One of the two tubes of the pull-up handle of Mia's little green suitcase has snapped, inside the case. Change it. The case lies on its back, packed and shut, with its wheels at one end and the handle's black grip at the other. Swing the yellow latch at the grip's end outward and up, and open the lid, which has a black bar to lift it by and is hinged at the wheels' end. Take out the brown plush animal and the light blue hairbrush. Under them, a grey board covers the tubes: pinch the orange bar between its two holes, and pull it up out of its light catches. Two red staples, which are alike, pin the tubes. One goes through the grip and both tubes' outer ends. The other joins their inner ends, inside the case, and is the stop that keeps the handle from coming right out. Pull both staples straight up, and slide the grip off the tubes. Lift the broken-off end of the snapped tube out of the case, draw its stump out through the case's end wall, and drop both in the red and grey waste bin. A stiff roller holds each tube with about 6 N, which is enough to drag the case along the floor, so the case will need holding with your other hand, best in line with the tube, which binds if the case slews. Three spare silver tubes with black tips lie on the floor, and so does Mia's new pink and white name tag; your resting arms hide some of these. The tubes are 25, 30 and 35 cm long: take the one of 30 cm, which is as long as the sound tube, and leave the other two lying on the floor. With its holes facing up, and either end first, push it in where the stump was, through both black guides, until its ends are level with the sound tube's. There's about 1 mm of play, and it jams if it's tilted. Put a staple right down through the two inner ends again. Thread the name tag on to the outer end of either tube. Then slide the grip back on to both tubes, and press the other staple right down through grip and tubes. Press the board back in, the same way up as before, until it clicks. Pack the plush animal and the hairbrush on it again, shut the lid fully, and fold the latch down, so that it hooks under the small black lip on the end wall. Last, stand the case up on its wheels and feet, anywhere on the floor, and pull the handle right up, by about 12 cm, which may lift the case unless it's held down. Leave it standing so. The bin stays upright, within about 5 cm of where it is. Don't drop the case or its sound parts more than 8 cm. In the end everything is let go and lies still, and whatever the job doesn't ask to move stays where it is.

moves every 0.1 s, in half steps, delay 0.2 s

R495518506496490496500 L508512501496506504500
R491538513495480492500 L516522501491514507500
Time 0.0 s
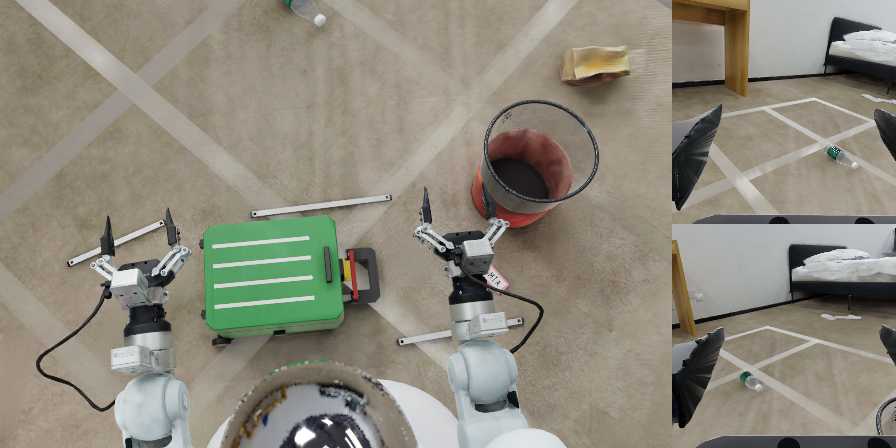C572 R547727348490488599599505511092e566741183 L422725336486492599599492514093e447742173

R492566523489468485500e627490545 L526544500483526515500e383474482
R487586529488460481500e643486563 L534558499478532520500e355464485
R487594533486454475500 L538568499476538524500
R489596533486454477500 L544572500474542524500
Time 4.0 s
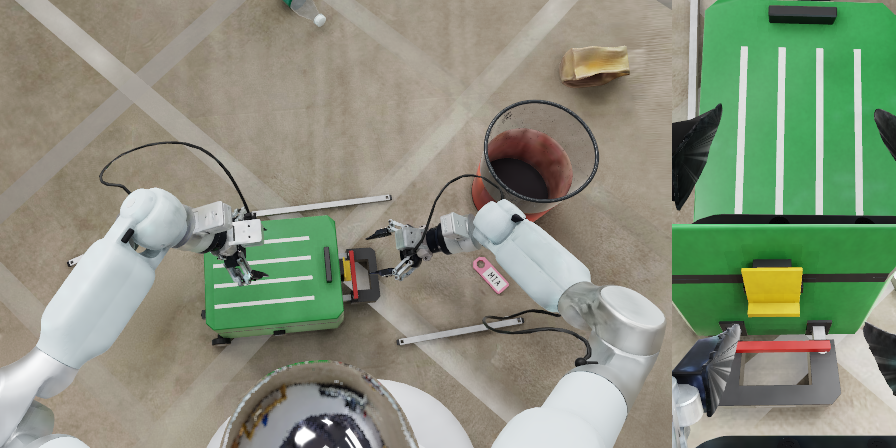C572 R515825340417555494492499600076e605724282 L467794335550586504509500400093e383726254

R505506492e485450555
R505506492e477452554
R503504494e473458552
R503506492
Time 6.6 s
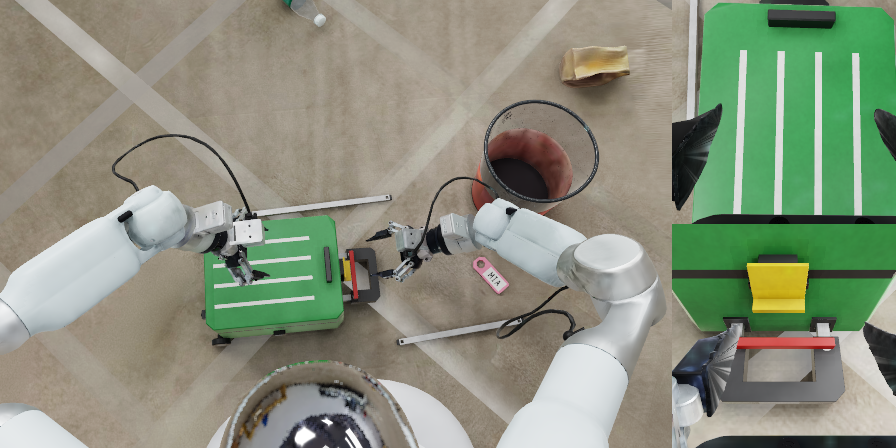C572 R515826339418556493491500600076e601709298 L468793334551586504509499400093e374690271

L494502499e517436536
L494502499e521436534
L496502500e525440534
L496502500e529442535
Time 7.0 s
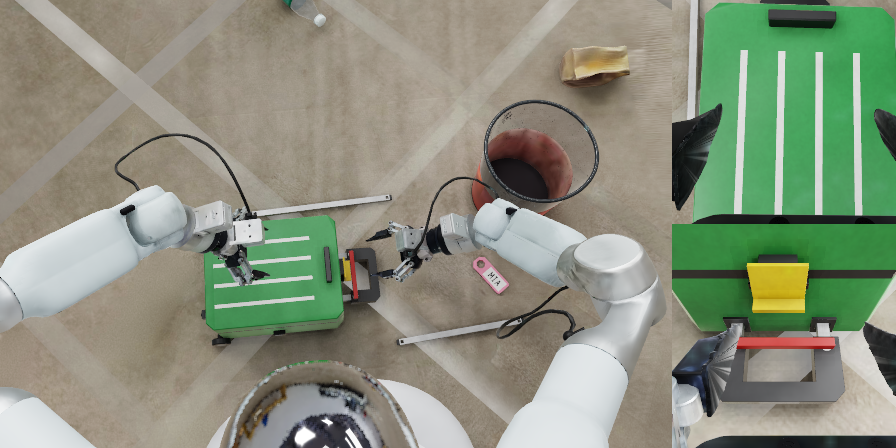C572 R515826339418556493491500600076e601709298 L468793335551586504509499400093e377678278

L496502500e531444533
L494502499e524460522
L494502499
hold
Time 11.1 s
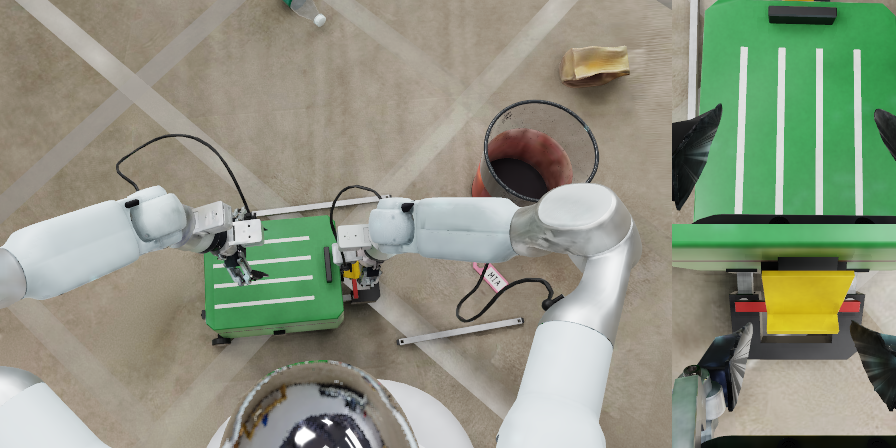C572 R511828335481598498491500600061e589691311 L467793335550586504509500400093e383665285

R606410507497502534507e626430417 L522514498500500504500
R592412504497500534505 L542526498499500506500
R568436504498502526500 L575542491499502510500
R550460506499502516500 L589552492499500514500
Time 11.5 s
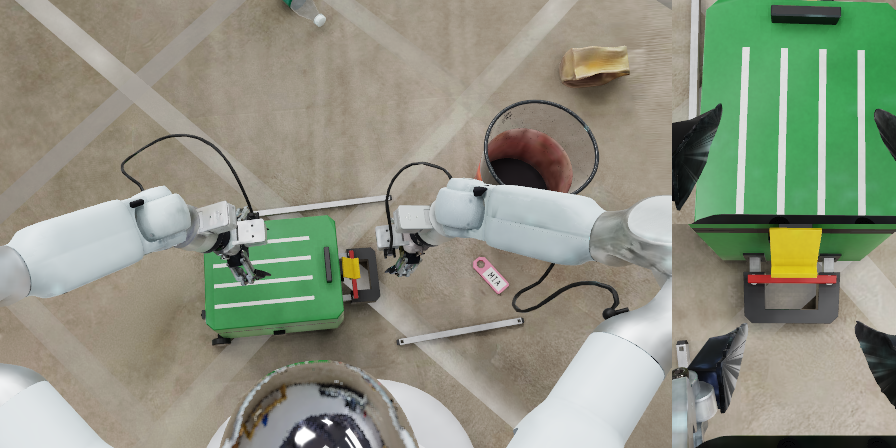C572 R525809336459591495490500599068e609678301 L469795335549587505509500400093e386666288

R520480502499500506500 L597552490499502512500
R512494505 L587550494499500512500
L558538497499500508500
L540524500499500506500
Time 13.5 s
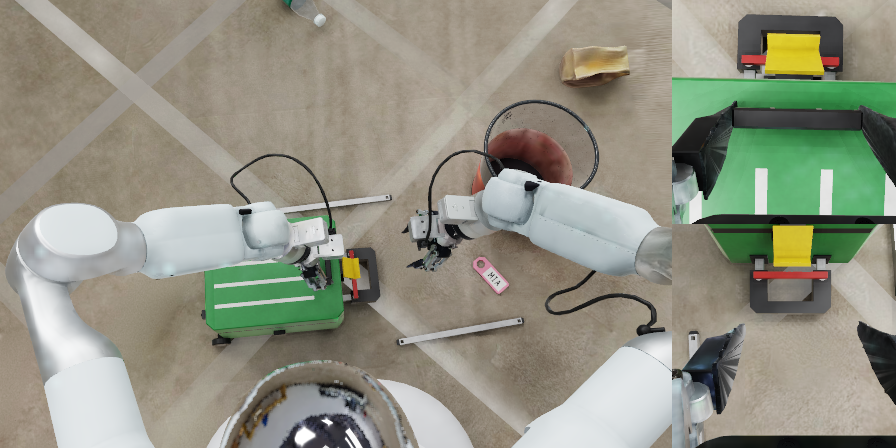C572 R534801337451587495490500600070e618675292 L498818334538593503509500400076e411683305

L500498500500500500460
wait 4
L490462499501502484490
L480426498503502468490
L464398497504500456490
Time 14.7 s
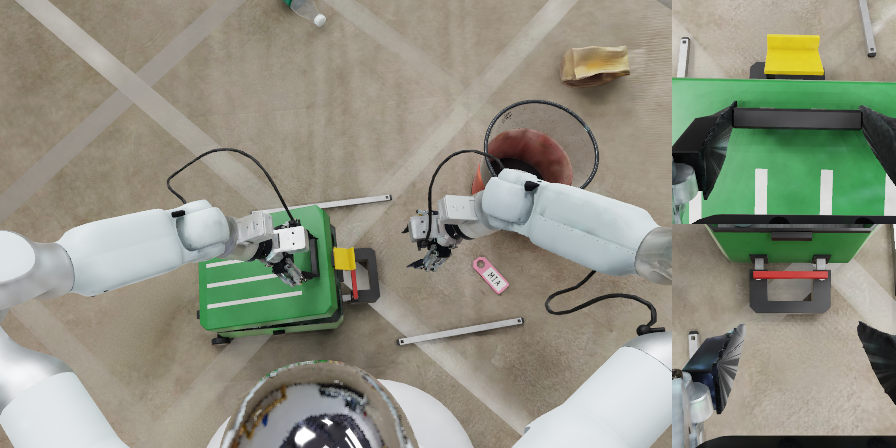C572 R534801337451587495490500600070e618675292 L490796333566575505508500400076e389677291

L414412494503498464490
L402424493502498482490
L394434493500500500490
L386446492499500510490
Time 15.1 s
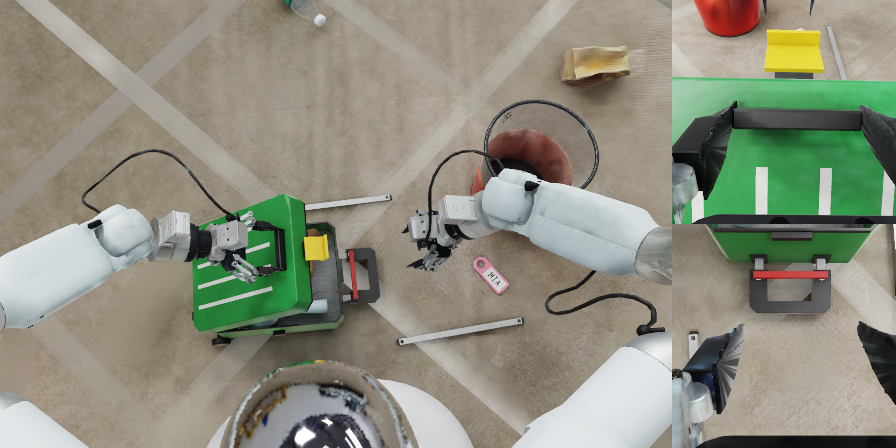C572 R534801337451587495490500600070e618675292 L474776332584553507509500400076e373674273

L382456492499500514490
L376470491501498516490
L372480493498498518490
R478492498 L368494490498498518490
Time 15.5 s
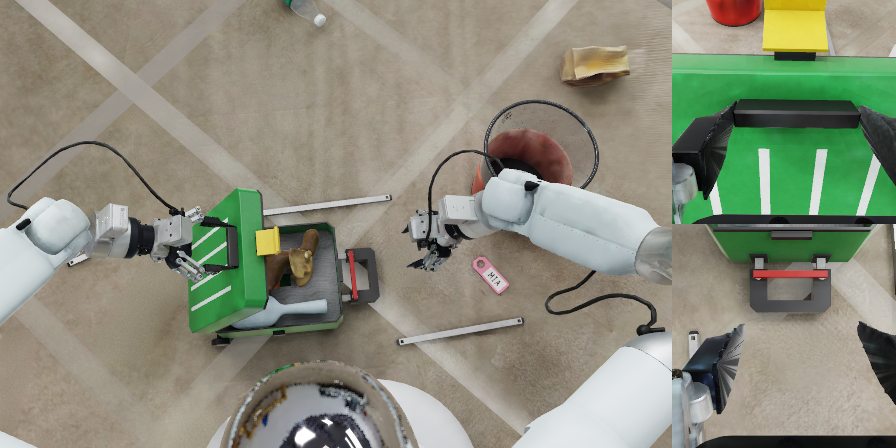C572 R534801337451587495490500600070e618675292 L452765330581558506508500400076e366668258

R456484496 L366504490498500520490
R412468494 L368518490498498520490
R388458496 L372528491498498520490
R372452491500498500500 L384534492496498518490
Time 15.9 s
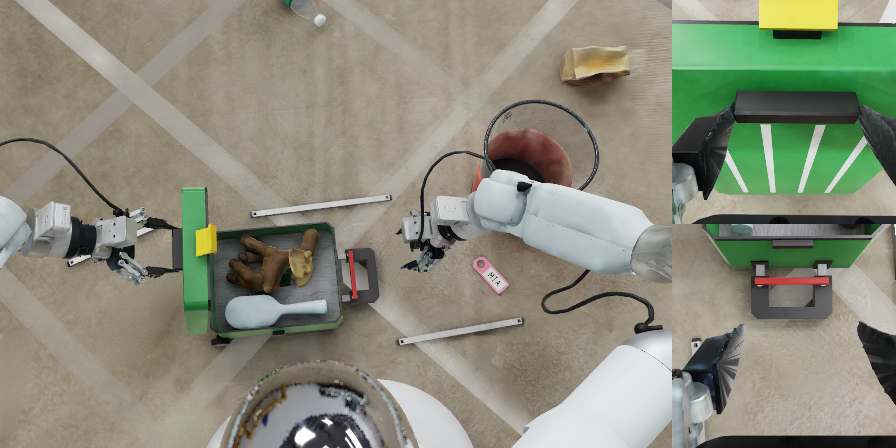C572 R529800336451587495491501600070e616674294 L428763328574567506508500400076e362665248

R372452491 L394538493497498516490
R368450490502496498500 L416536493499498512490
R370450491 L432534494499500510490
R384454492 L444530495499500510490
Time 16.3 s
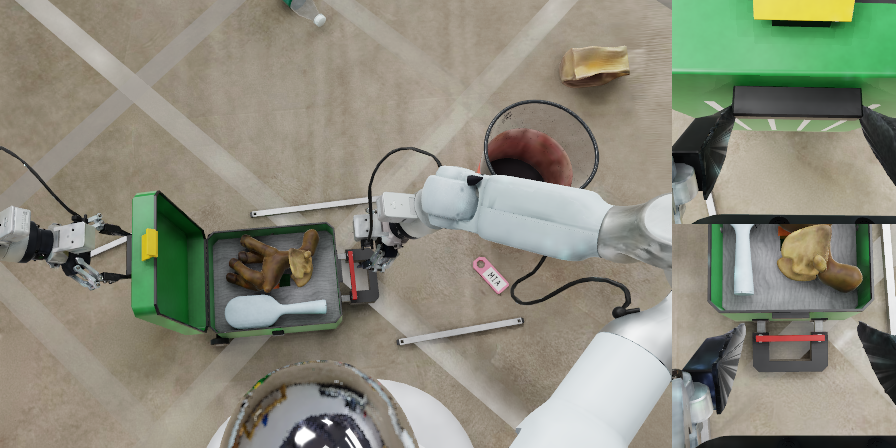C572 R505792335453588495492501600070e607674302 L407768327567574506508500400076e362666246

R402462493 L446530495499500510490
R436476498 L468518497499500506517
R460484500e460474523 L484510497498500502517
R486494503e475474514 L496504498498500500515
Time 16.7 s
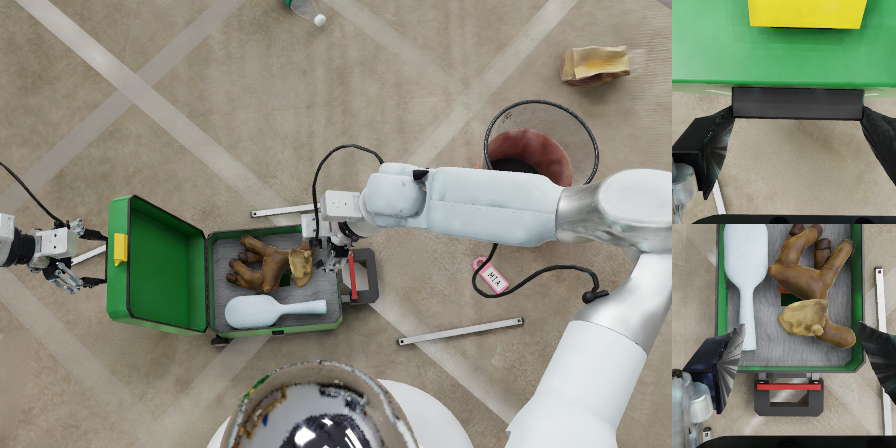C572 R484785333453588495490500600070e596673310 L397773326562578506509500400076e362666247

R495496506 L498504498500500500507
L498504498
R498498502 L498504498
R496496502 L498502498
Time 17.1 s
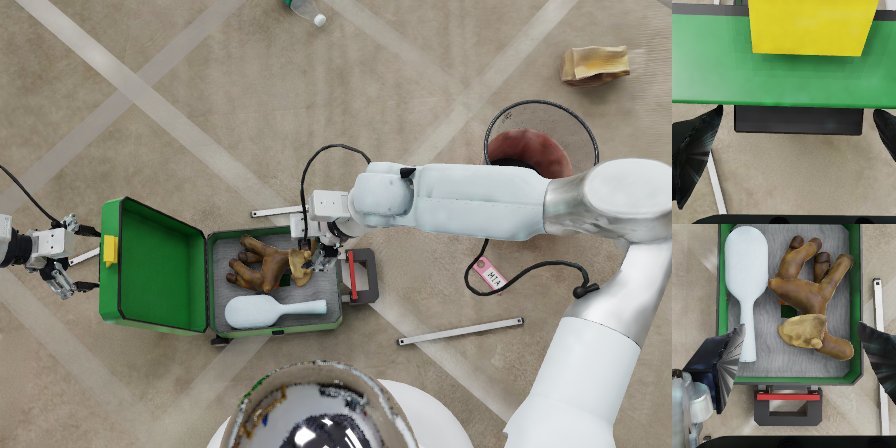C572 R481784333453588495490500600070e592671313 L396773326562578506509500400092e362666247

R498496502 L498502498
R498496502 L498502498
R498496502 L498504498
R498496502 L498504498
R498496502 L498502498
L498502498
L498504498
L498504498
L498502498
L498502498
R495526490500500498500 L498502498
R492550479 L498502498
R492592455498498498489 L498502498
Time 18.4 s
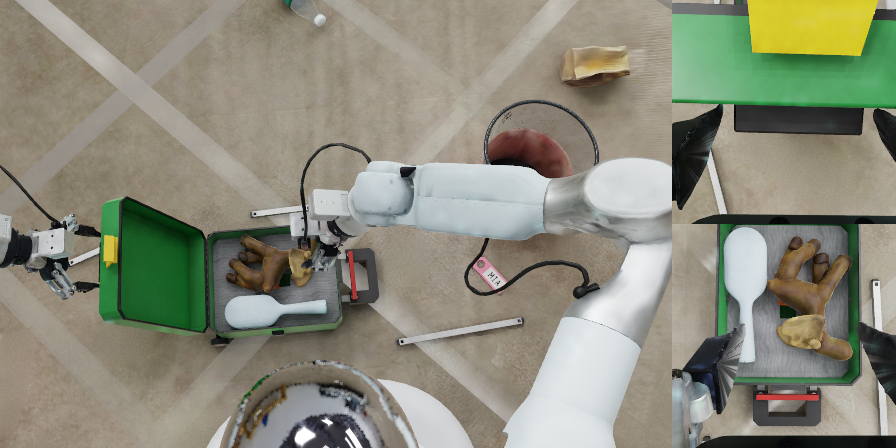C572 R481784333453588496490500600070e592671313 L396773326562578506509500400092e362666247

R491616447498498498489e458556516
R489632439498498496484e450566516
R489630441498498496490
R489628445498498498494
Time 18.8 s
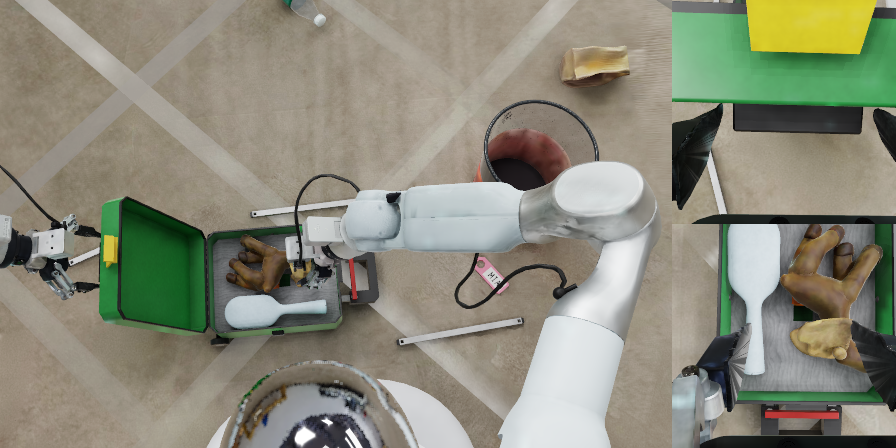C572 R478801326454588496490500599060e586680315 L396774326562578506509500400092e362666247

R488622449
R485600467
R482582476
R478564494
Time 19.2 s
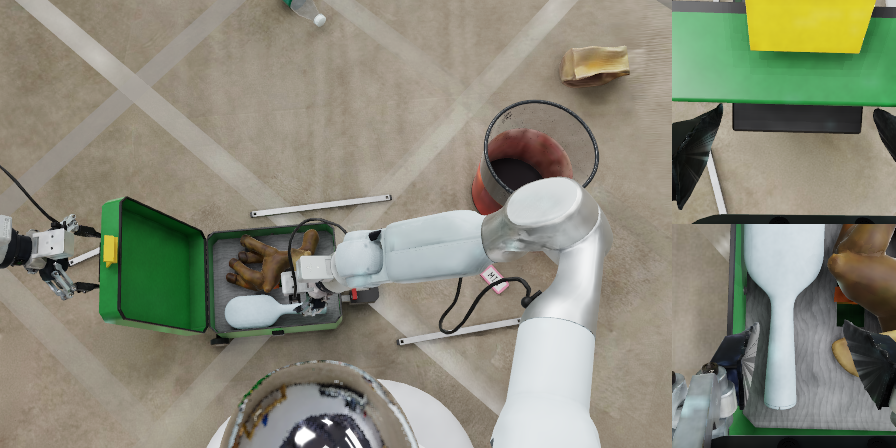C572 R475825316454589494488500599053e577695316 L396774326562578506509500400092e362666247

R478558496
R488536501502500498460
R498516500500500498460
R504504502500500498465
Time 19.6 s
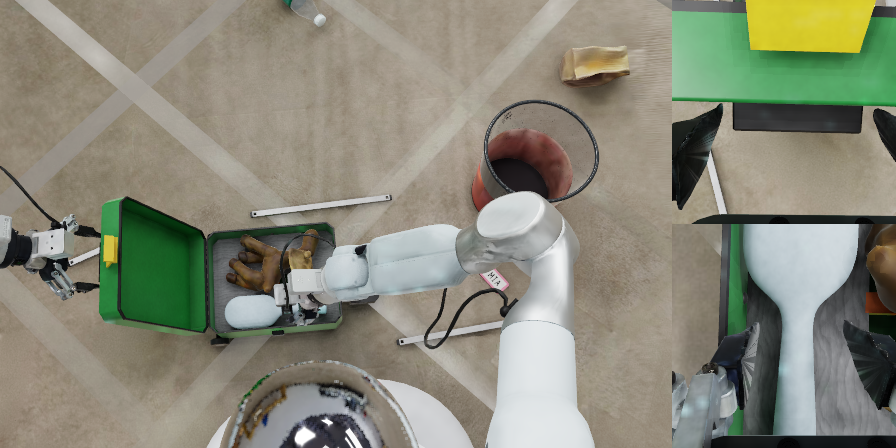C572 R470836314455589494488500599048e570704315 L396774326562578506509500400092e362666247

R502502500500500498484
R502502498500500500488
R502502498500500500488
R502502498500500500488
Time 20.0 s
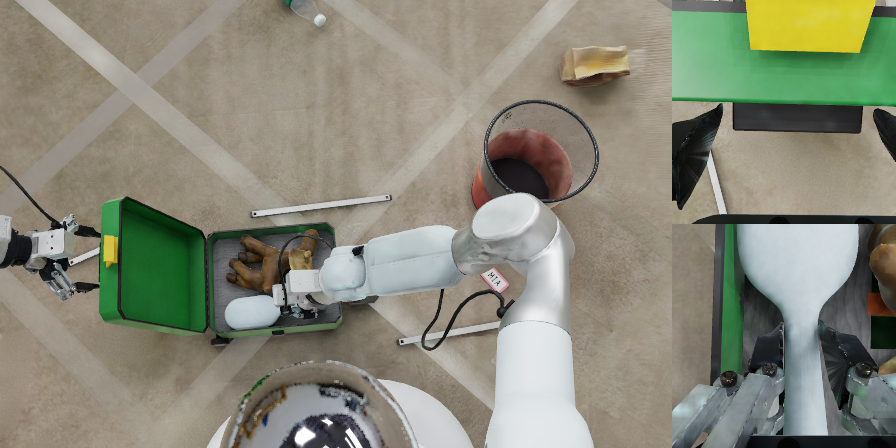C572 R470837314455589494488500599022e569705315 L396774326562578506509500400092e362666247

R502476498
R502448498
R498412500
R494396499
R494406499
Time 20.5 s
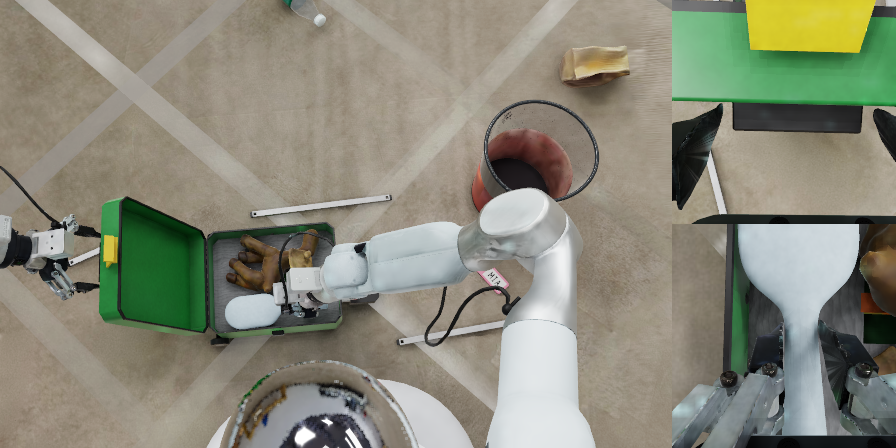C572 R471831314456589494489501599022e571701316 L396774326562578506509500400092e362666247

R496424496
R500460496
R498486498
hold
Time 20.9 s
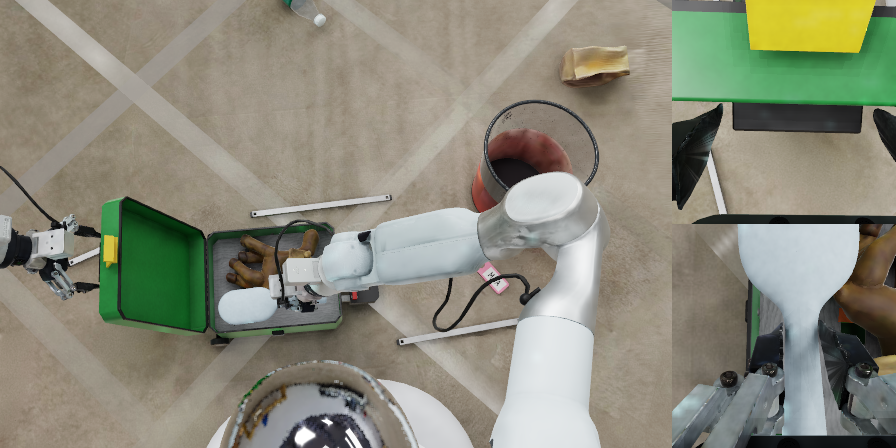C572 R470815314455589494488500599022e577691317 L396774326562578506509500400092e362666247

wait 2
R524500498500506500490
R549498496500512500490
R597498492500524500490
R628496487498532500490e608474453
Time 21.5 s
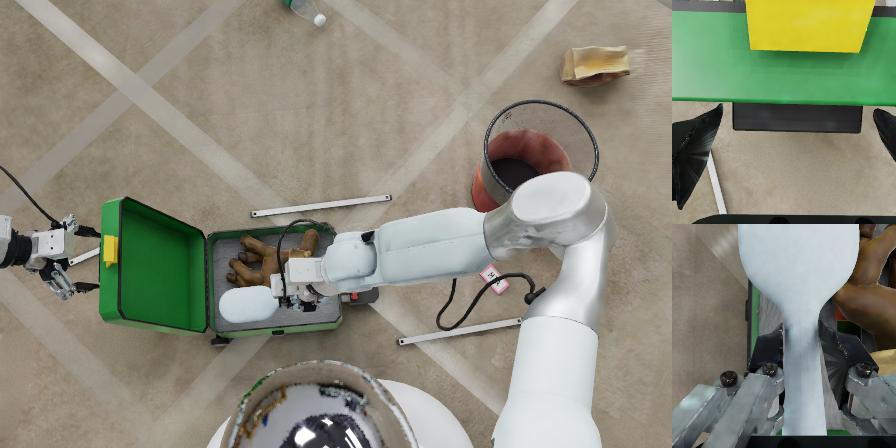C572 R473814314455589496491500600022e581690316 L396774326562578506509500400092e362666247

R654496479496536500490e624468435
R658492484500536500490
R664494486500540500490
R660494484498540500490
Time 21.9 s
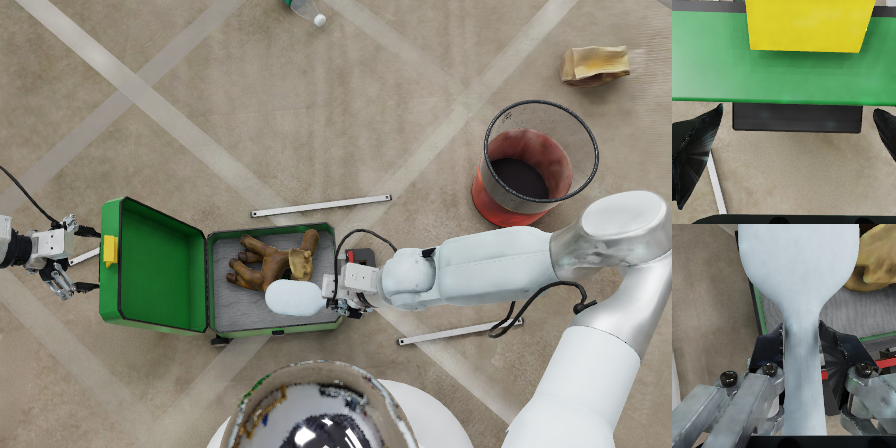C572 R499813313455589506514500599022e602685305 L396774326562578506509500400092e362666247

R661496490500540500490
R661498496500542500490
R657504500500548500490
R650506503500552500490
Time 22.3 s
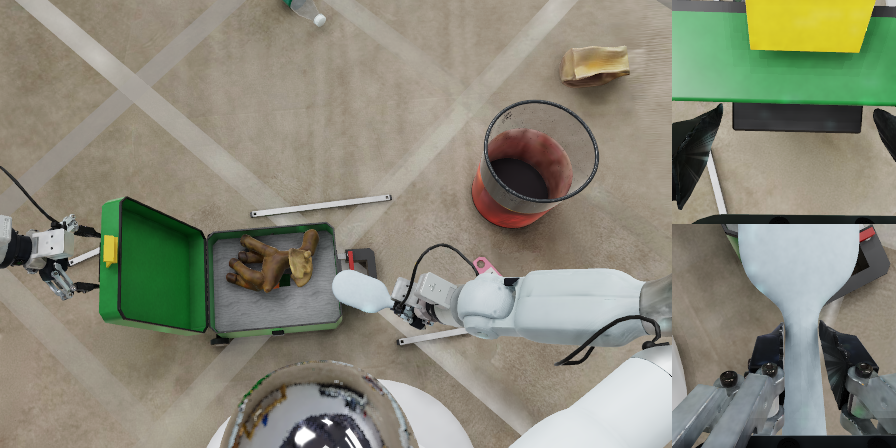C572 R532812312459589519541500591022e624679282 L396774326562578506509500400092e362666247

R646510505500554500490
R650514507500554498490
R650516509500554498490
R652518511500554498490
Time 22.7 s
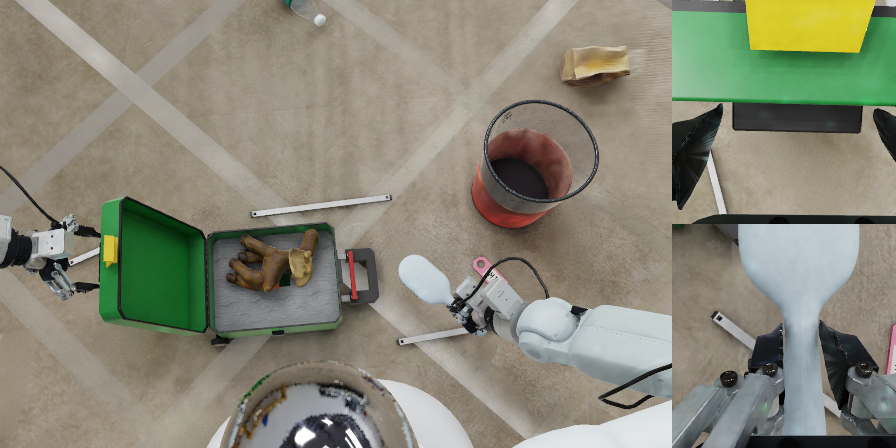C572 R562813313468589532571500570022e635675260 L396774326562578506509500400092e362666247

R652518511500554498490
R654518511500554498490
R652518511500554498490
R654518511500554498490
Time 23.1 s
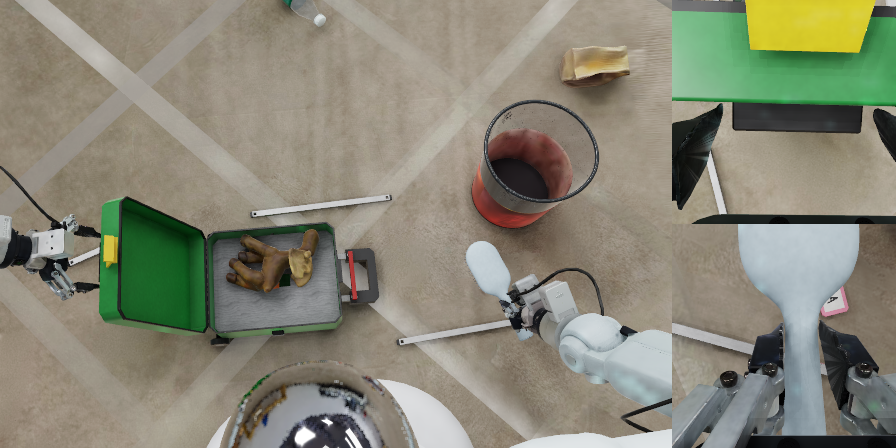C572 R591817316482589542592501538022e638673247 L396774326562578506509500400092e362666247

R638526510500552498490
R622536507500552498490
R586576504500530498490
R562610503498508496490
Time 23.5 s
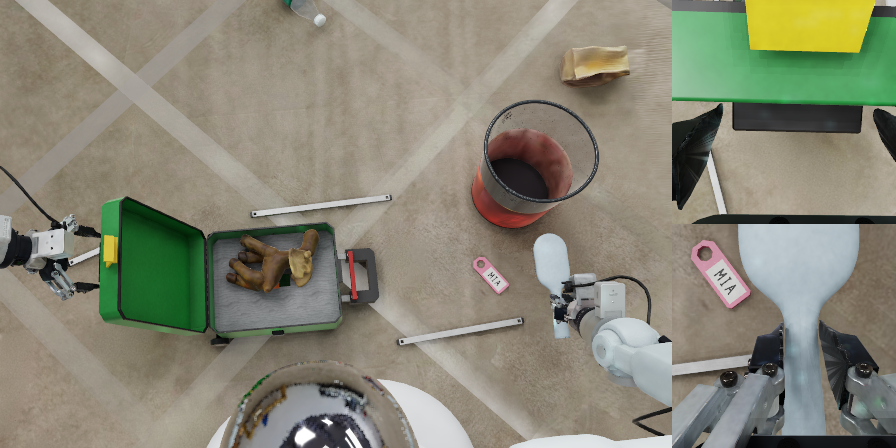C572 R619821318499589545600501499022e638673247 L396774326562578506509500400092e362666247

R535614495496498496490
R523598494
R511572493
R508550499
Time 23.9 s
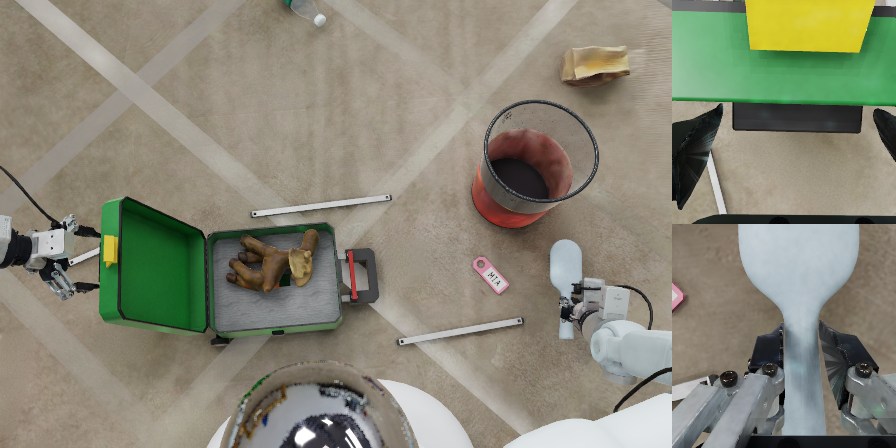C572 R628840319504589545599501490022e633683266 L396774326562578506509500400092e362666247

R506524501
R504508500
R502500502500500500525
R502500502500500500525
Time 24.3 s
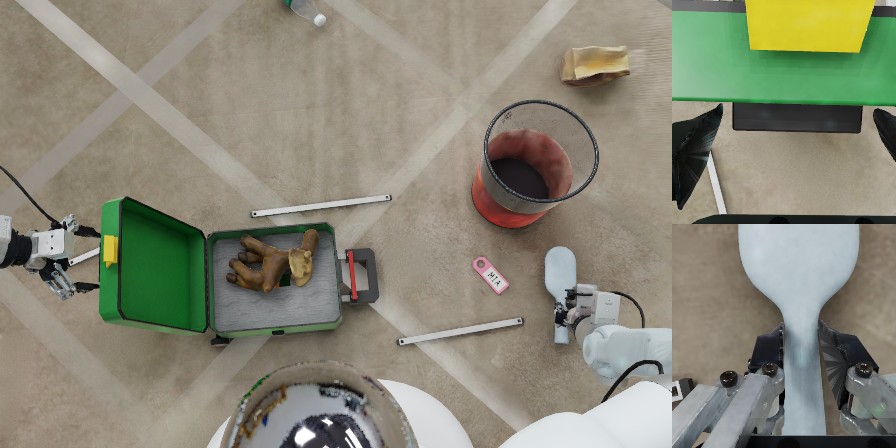C572 R629848318504589545600500491022e629691272 L396774326562578506509500400092e362666247

R500500502500500500521
R500500502500500500508
hold
hold
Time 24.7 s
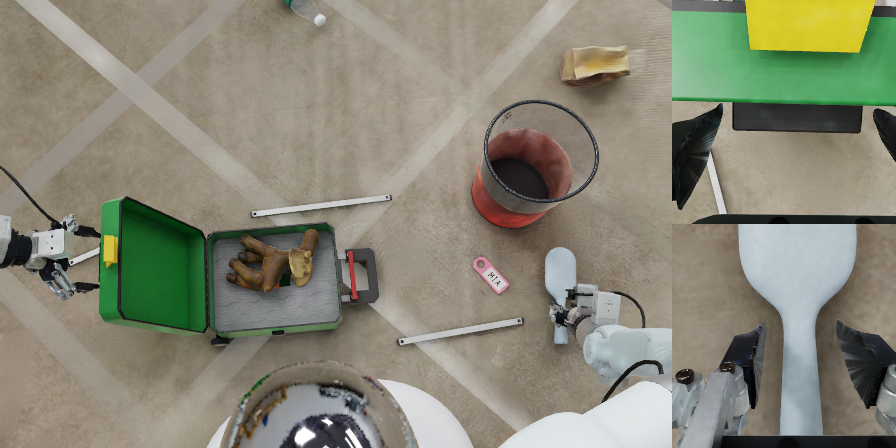C572 R629848318504589545600500491045e629690272 L396774326562578506509500400092e362666247

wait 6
R500470500
R500440500
R500420498
R496418496
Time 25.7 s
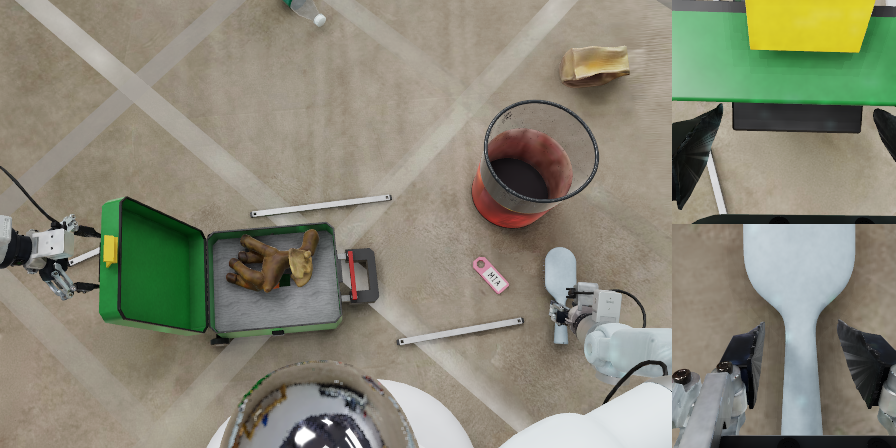C572 R630845319504589545600500491046e630687269 L396774326562578506509500400092e362666247

R480406502
R467394505
R404416522500504504500
R351446533498506504500
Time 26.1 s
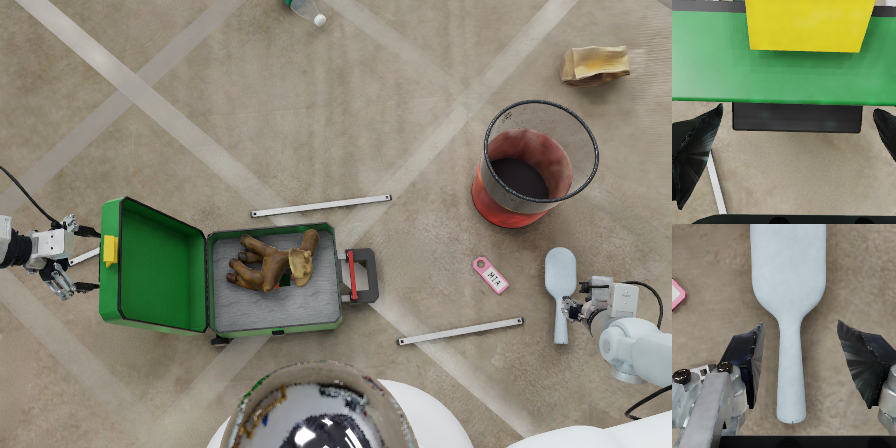C572 R629828318505590544600498491046e636676256 L396774326562578506509500400092e362666247

R308464539497500508500
R312472534495500506500
R323476531494502503500
R318474532496502504500
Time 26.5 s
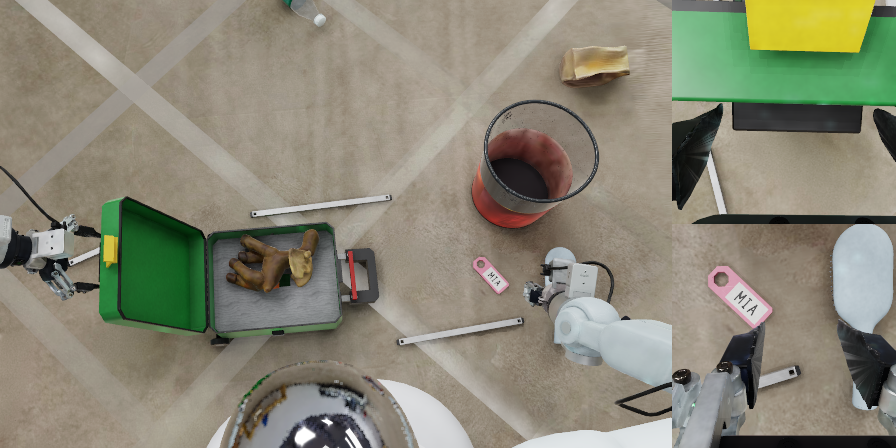C572 R603817324506591541599499486046e636674257 L396774326562578506509500400092e362666247

R321474528496502504500
R323476525494502503500
R325478527494502503500
R325478529496502504500
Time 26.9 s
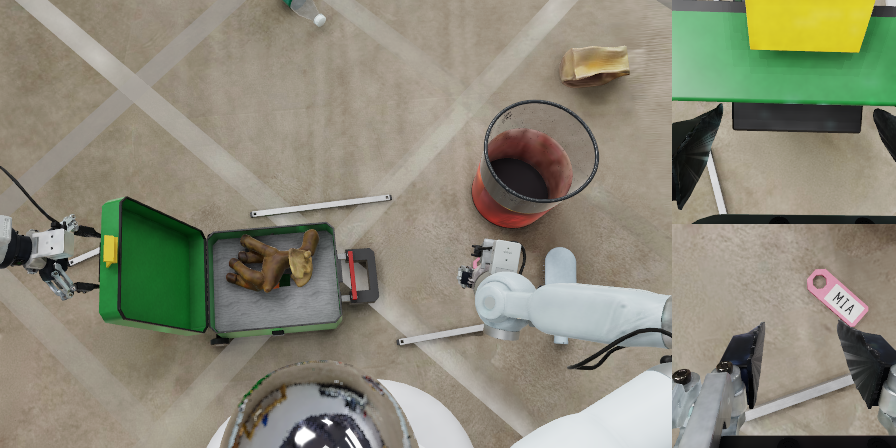C572 R569812330507593537598500482046e625679280 L396774326562578506509500400092e362666247

R327484525496502504500
R328488519494504501500
R329494509494506501511
R327498505494506503511
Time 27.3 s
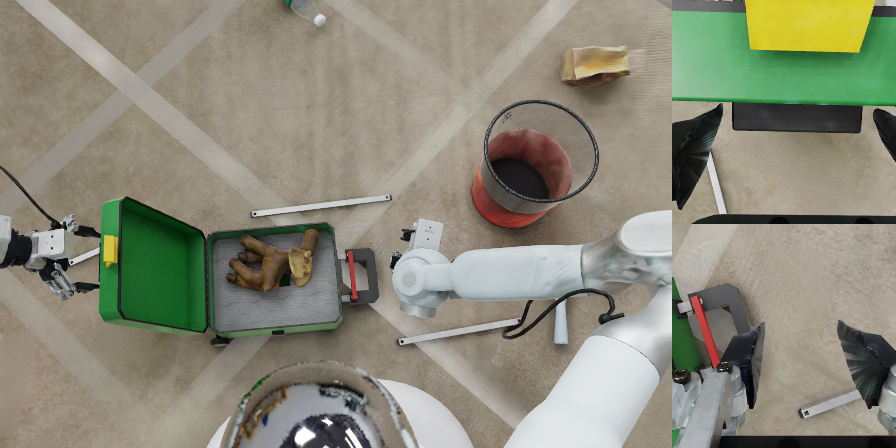C572 R535809335506594533598500480046e605687302 L396774326562578506509500400092e362666247

R330506493492506503516
R330510493492508503511
R332512489492510501511
R334510489492510501506
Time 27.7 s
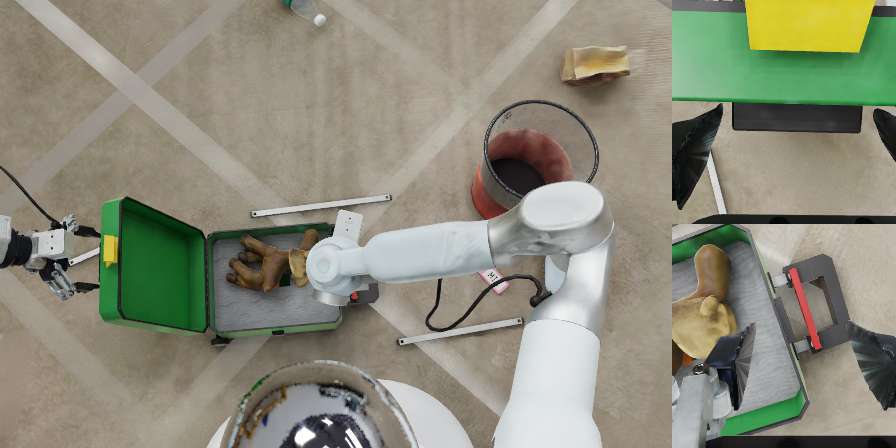C572 R501808334506596527597501475059e577696315 L396774326562578506509500400092e362666247

R364508492494508501500e382554490
R394508497494506501500e411548482
R438512497494506501500
R460506499
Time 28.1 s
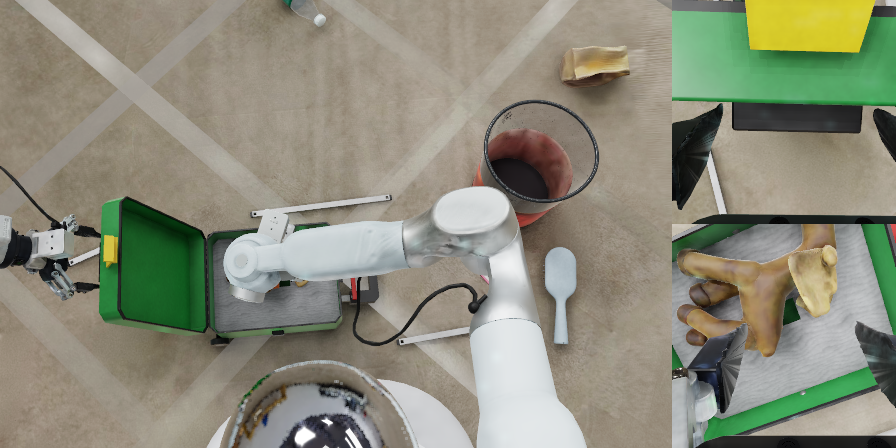C572 R470809332506597522596501471067e551705317 L396774326562578506509500400092e362666247

R488504499
R496504496
R502504496
R502504498
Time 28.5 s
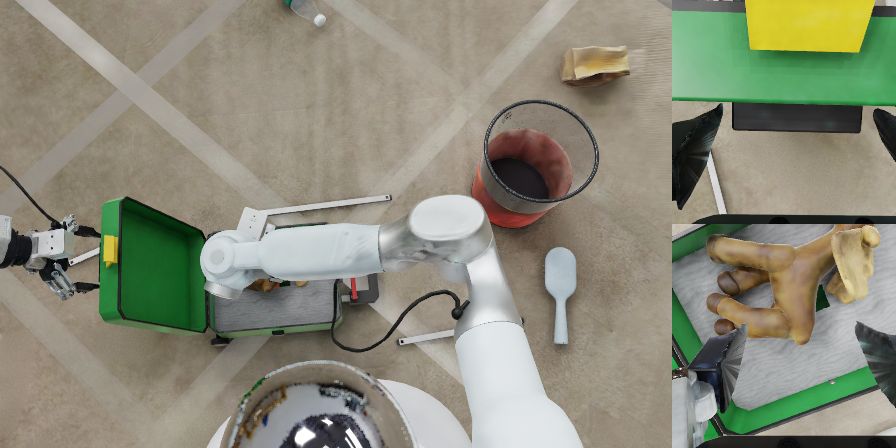C572 R463810332506598520595501469067e544708315 L396774326562578506509500400092e362666247

R502502498
R502502496
R502502496
R502502496
R502502496
R502502496
R502502498
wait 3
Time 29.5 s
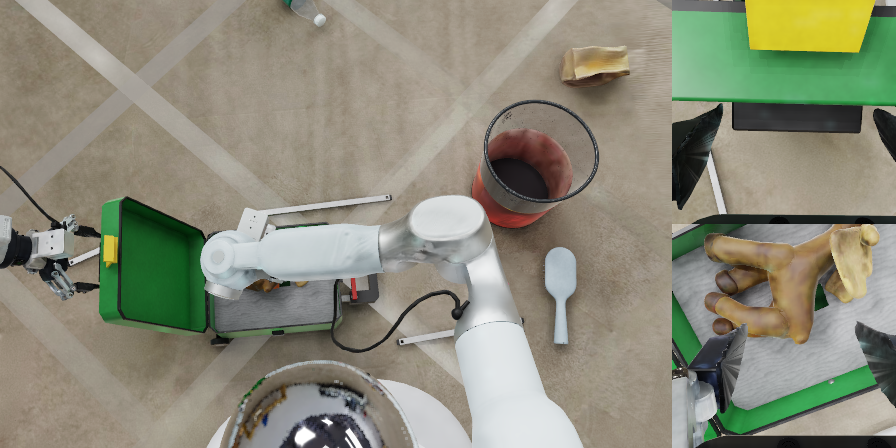C572 R463810332506598520595501469067e545709315 L396774326562578506509500400092e362666247

R504530504502500504500
R505558508503498508500
R513582511503498510500
R511590513505498512500e535562467
R509582513503498508500e519560466
R508572505
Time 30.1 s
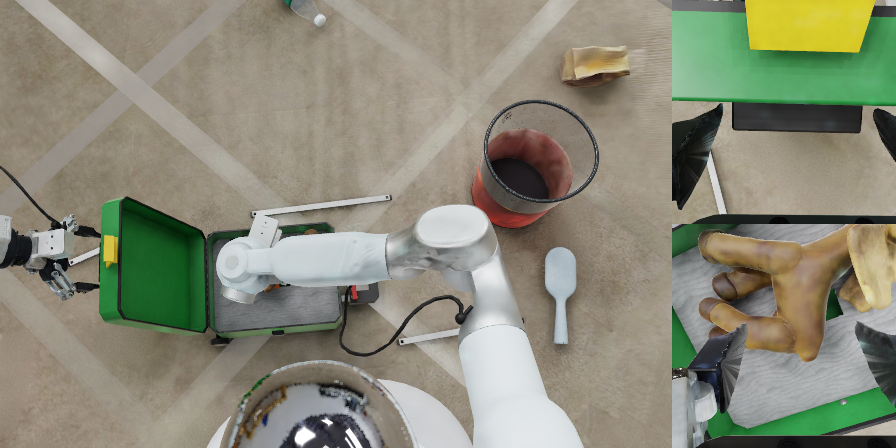C572 R463821334499597523595508471067e547714312 L396774326562578506509500400092e362666247

R499554514
R499550516
R499530508500500498460
R502510504500500498460
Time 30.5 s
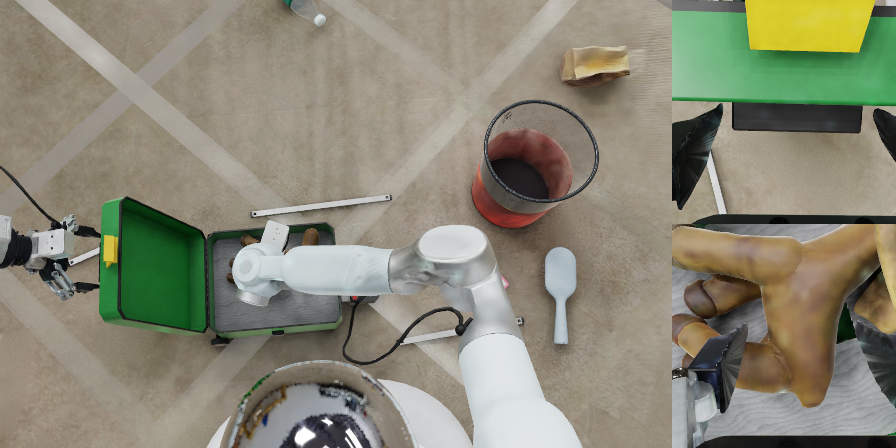C572 R464835336496597523595511471067e548722307 L396774326562578506509500400092e362666247

R498500502500500500461e501508494
R500500502500500500467e505508494
R500500500500500500467
R500500502500500500467
